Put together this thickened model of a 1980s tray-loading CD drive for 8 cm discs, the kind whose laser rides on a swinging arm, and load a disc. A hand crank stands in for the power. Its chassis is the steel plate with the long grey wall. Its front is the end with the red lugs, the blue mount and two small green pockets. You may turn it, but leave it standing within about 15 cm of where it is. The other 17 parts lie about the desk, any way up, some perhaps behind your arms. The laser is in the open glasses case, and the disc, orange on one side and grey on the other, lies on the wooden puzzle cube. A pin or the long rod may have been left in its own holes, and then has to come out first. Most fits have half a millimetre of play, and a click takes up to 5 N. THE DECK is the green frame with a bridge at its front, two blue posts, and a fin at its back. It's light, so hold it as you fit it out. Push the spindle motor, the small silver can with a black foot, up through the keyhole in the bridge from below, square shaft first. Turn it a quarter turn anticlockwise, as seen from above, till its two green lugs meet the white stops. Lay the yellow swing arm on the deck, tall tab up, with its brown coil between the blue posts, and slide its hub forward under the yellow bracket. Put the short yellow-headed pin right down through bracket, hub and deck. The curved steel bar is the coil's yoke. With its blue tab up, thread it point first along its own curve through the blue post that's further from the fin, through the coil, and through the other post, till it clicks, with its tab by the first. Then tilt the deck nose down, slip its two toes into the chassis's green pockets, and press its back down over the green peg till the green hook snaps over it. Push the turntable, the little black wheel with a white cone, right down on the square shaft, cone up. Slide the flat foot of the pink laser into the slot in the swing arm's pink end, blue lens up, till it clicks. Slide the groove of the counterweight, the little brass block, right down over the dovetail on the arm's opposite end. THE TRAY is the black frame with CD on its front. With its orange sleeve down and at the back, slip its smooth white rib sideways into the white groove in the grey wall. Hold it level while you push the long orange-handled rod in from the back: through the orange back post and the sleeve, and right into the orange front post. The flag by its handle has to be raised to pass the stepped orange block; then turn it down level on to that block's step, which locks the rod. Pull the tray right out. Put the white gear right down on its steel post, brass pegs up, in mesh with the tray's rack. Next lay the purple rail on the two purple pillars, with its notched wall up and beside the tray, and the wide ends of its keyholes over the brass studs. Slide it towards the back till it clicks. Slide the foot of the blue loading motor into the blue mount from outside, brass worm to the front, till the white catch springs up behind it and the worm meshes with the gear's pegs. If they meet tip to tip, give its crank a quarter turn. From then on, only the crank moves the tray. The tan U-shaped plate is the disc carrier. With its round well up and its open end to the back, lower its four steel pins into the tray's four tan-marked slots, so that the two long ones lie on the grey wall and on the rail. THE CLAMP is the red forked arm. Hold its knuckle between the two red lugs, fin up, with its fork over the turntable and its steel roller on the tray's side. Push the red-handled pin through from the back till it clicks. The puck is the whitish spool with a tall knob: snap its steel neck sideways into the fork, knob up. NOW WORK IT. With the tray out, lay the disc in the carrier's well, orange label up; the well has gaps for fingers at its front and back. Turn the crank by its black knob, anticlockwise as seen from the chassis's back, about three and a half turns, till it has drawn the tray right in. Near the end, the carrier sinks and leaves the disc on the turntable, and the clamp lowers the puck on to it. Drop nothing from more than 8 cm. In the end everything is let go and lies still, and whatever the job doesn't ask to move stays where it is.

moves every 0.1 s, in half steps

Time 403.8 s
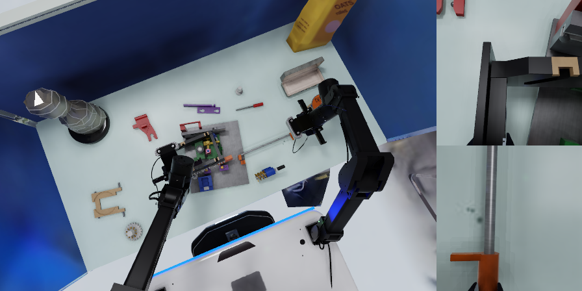C581 R573736300464590476463510592013 L463728273481585550592498538017

R479490494496502509490 L502512488494502500490
R479490494496502509490 L502512488494502500490
R490492498497502507490 L502506490496504500490
R502492501498500506490 L500502494496506500490
R511496504499500502490 L502492494497508501490
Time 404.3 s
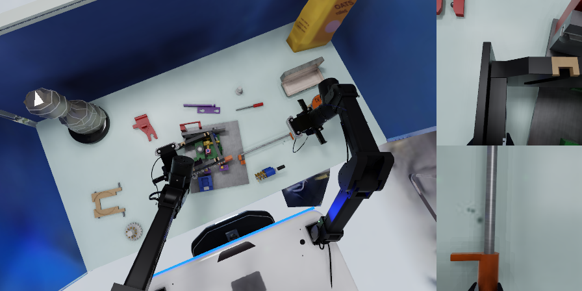C581 R573736300463590475462510592013 L463728273481584550593498538017

R522498509 L500482496497512501490
R529500498501504498490 L500470496497514501490
R531502486502508494490 L500460496498514499490
R532502478503512493490 L498448495500514500490
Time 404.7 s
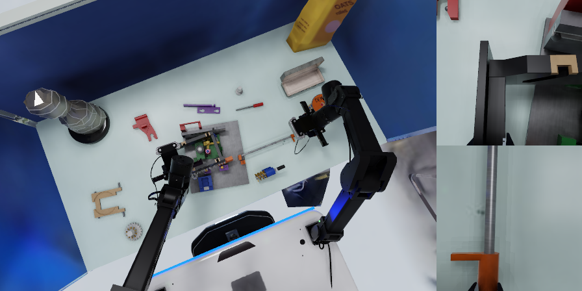C581 R574736298460588474464511593013 L464727273483585550594499534017

R531498480505514493490 L500436494500516500490
R530500477504516495490 L497432497500514500490
R530500477504516495490 L496436499502512501490
R527500480504514495490 L507456505504510495490
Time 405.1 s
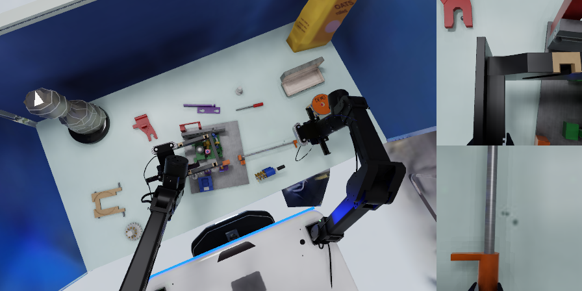C581 R576735291456587478474511596013 L462720271484587547596503527017

R527500485504512495490 L514468508507508494490
R526502489504510495490 L509470516511502494490
R523502496504506495490 L505466521513500494490
R522502498505506493490 L505466521513500494490
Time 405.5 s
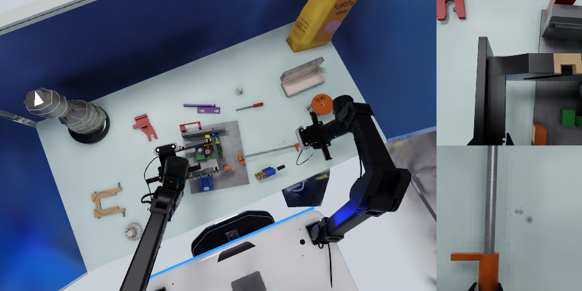C581 R577735288454586480478511597013 L463720270486588546597503525017

R521502495505506493490 L505466521513500494490
R523502492505508493490 L503472520512500496490
R523502492502508494490 L502482516510500497490
R523502496502506494490 L502490507
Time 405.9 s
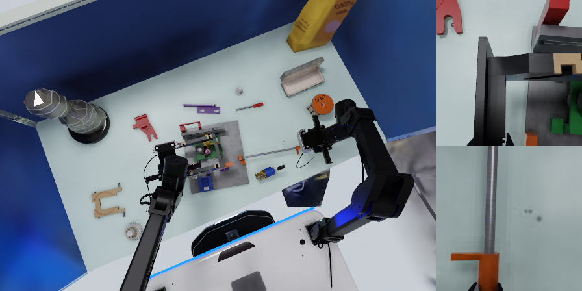C581 R578735286452586482482511598013 L464717272488586550597500524017

R521502502503504493490 L501496503
R518502503505502493490
R517502505505500491490
R519504505503500493490
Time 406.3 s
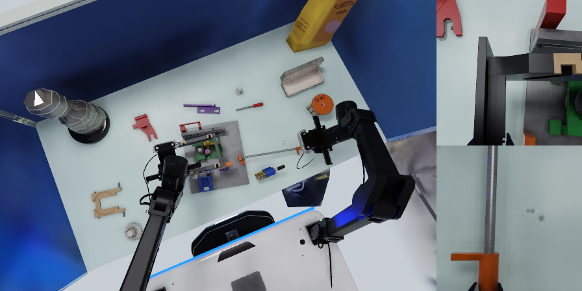C581 R578735285452586483483510598013 L464716272488585551597499524017

R519504505503500493490
R519504505503500493490
R516504504501500492490
R512502502500500494490
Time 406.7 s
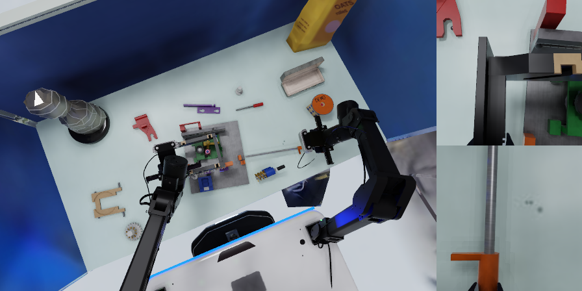C581 R580735286453587484484510598013 L464716272488585551597499524017

R506502500
hold
hold
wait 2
L505500508496502499490
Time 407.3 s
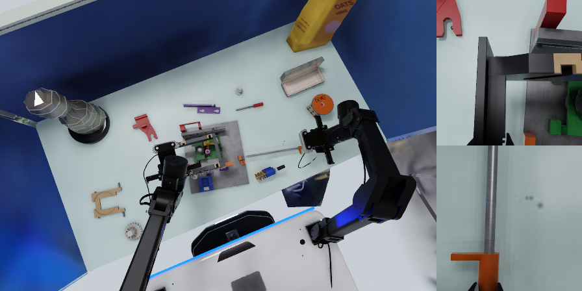C581 R580735286454588484484510598013 L464716272488585551597499524017

L511502517494506498490
L519508529491510496490
L523516530484512496490
L519526522486510499490
